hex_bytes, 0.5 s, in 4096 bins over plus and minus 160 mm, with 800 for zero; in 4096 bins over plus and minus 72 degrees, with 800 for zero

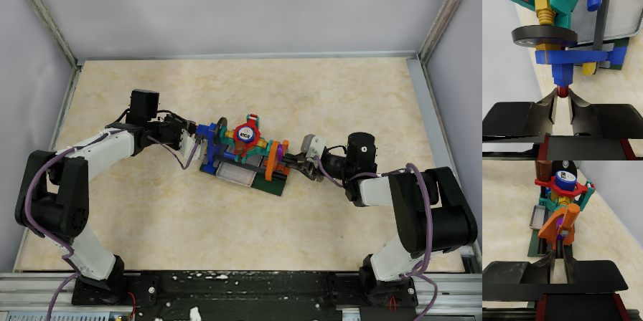R 102 873 481, -88 25 40, 34 -26 90, 16. L -167 856 579, 68 62 39, -25 70 -67, 22. Camera 953, -3 87 49, 100 4 0

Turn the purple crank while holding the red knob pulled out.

8047F6801807804801FFF7A77F07D080B7EF7F8FFF
